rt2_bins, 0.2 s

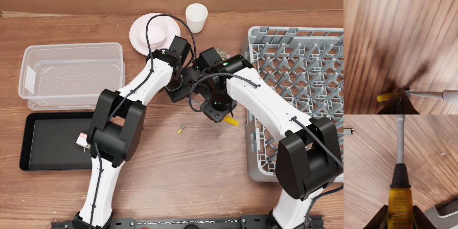R 319 -96 104, -3 -3 -100, 69 -73 0, 19. L 430 7 20, 9 -22 -97, -91 -42 1, 0. Camera 33 42 910, 34 0 -94, -2 -100 0

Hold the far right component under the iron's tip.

0 129 129 129 129 127 128 255 128 127 128 128 128 128 255
